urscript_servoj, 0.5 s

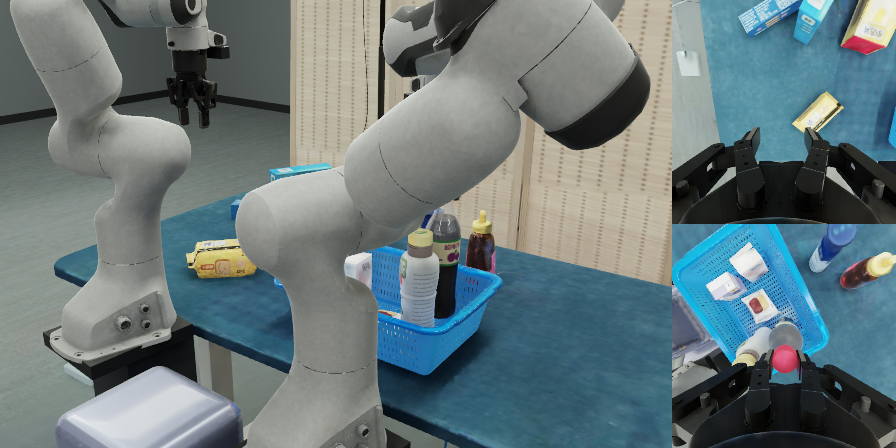R joints -102 55 123 -147 -45 103 -62, 365 -167 280, -1 0 -100, 92 -39 -1, 27. L joints 23 -29 12 -144 6 115 -21, 318 479 319, 0 -1 -100, 12 -99 1, 54. Camera -589 -802 633, 69 64 -34, 68 -73 0
servoj([-1.7813, 0.9642, 2.1531, -2.5710, -0.7788, 1.8006, -1.0778]) # right
rq_move(173) # right
servoj([0.3956, -0.5013, 0.2102, -2.5144, 0.1056, 2.0151, -0.3721]) # left
rq_move(93) # left

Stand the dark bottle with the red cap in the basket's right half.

servoj([-1.7734, 0.9371, 2.0710, -2.6246, -0.8450, 1.9022, -1.0609]) # right
rq_move(254) # right
rq_move(94) # left
